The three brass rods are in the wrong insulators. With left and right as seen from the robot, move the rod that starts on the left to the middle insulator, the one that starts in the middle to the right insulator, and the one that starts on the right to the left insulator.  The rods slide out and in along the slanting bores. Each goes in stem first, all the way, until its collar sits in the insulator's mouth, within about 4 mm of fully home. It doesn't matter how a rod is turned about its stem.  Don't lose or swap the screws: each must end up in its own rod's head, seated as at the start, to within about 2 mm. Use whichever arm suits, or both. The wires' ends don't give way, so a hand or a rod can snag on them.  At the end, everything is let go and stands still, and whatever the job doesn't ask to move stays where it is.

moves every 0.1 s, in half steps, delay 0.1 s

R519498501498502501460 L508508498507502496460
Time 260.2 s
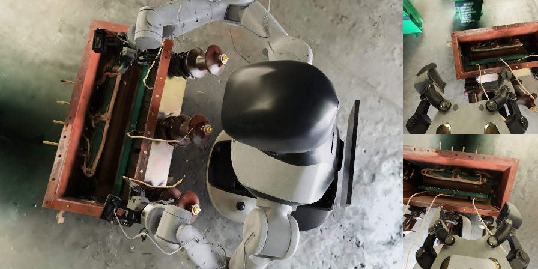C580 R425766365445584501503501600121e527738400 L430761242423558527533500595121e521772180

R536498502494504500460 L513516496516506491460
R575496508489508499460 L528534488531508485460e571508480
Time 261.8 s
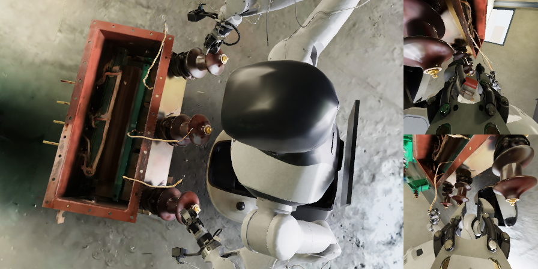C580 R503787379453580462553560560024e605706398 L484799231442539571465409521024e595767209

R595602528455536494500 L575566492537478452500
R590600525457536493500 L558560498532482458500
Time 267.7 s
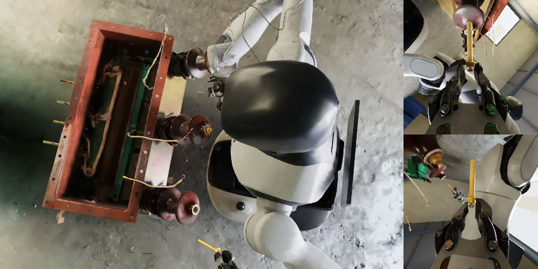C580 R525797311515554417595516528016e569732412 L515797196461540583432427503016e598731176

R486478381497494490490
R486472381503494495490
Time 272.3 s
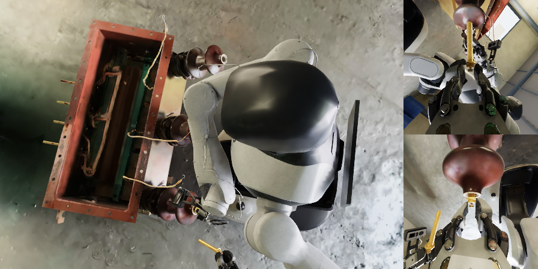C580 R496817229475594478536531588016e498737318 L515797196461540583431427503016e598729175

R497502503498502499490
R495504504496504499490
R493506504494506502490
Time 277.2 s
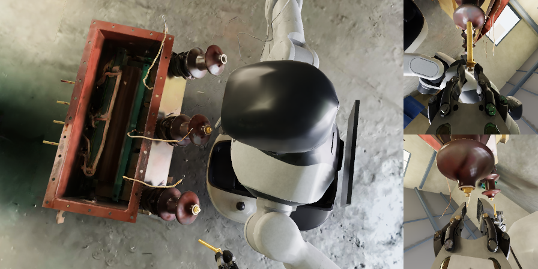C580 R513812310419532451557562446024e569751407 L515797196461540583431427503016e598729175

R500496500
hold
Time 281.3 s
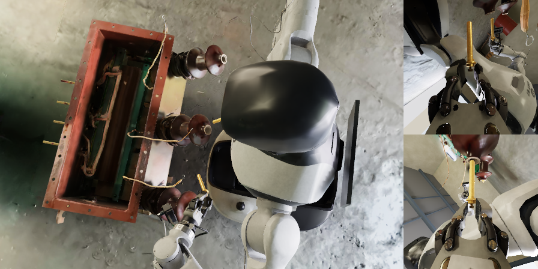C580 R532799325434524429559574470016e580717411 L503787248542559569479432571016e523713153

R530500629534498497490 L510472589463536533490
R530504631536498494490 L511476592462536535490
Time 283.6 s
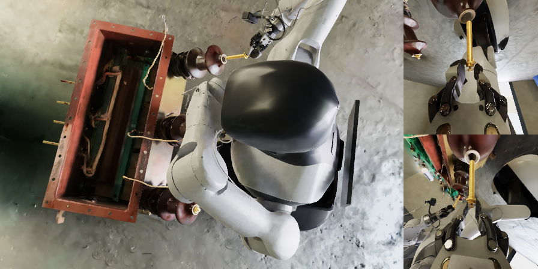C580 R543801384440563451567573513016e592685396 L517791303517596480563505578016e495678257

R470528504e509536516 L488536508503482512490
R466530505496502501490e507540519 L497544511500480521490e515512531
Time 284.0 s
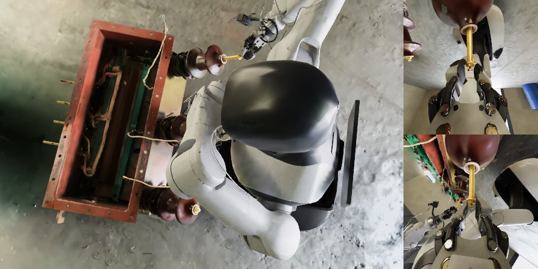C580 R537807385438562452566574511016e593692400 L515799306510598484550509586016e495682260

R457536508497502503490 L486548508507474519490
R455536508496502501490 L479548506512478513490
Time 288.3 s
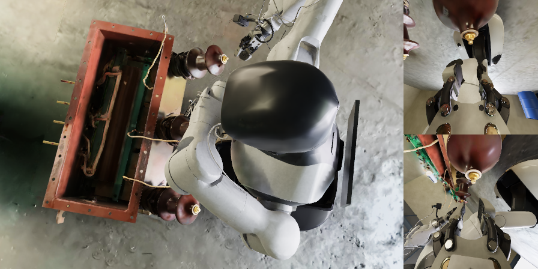C580 R534808385437561452565575509030e592695401 L515802306505598483545513588030e494686262

R506500500
R504500501
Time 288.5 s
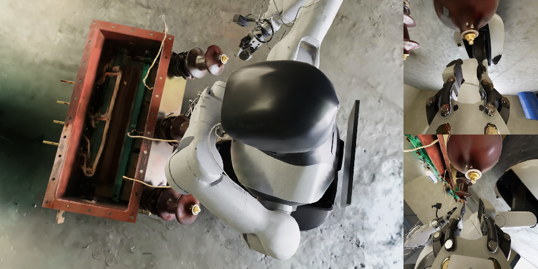C580 R534808385437561451565575509030e592695401 L515802306505598483545513588030e494686262

R504500501
R504500501
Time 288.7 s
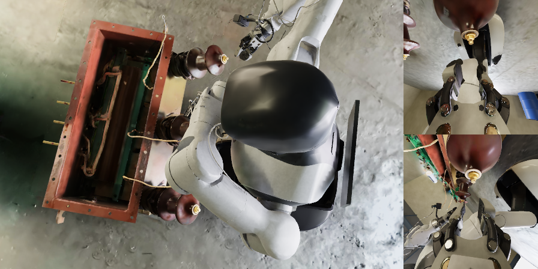C580 R534808385437561451565575509030e592695401 L515802306505598483545513588030e494686262

R504500501
R504500501
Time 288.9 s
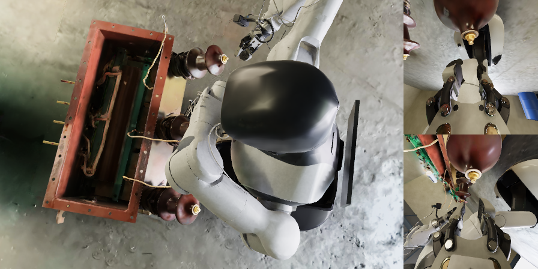C580 R534808385437561451565575509030e592695401 L515802306505598483545513588030e494686262

R504500501
hold
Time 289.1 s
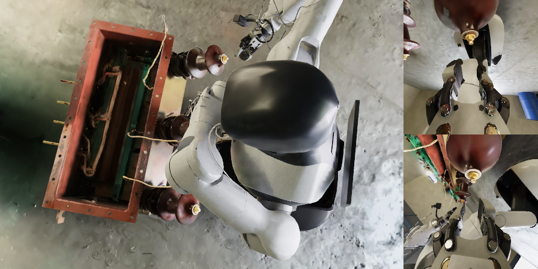C580 R534808385437561451565575509030e592695401 L515802306505598483545513588030e494686262

hold
hold
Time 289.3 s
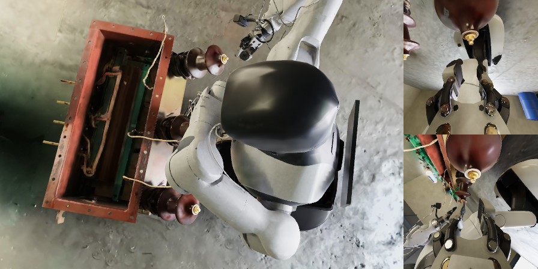C580 R535808385437561451566575510030e592695401 L515802306505598483545513588030e494686262

hold
hold
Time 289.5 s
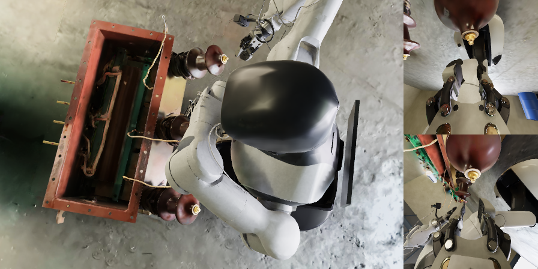C580 R535808385437561451566575510030e592695401 L515802306505598483545513588030e494686262

hold
hold
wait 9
done
